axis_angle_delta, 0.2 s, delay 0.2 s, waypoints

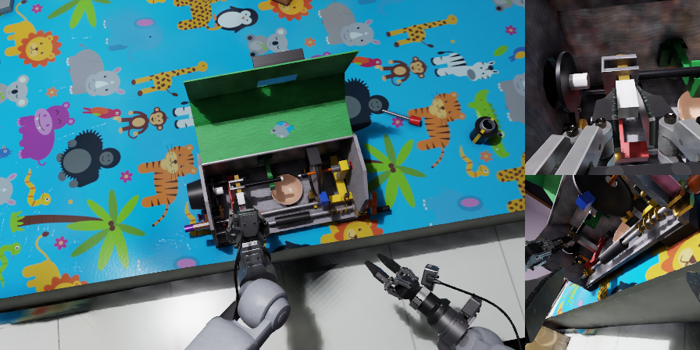R 349 -211 309, 79 61 -10, 28 -50 -82, 100. L 521 62 362, 87 2 -49, 3 -100 0, 16. Camera 105 84 1605, 35 -6 -93, -17 -99 0

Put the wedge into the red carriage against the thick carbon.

right position: 0.0 0.0 0.0; rotation: 0.99 0.02 -0.12 0.2; gripper: 10.0
left rotation: -0.23 -0.94 0.24 0.2; gripper: 2.4
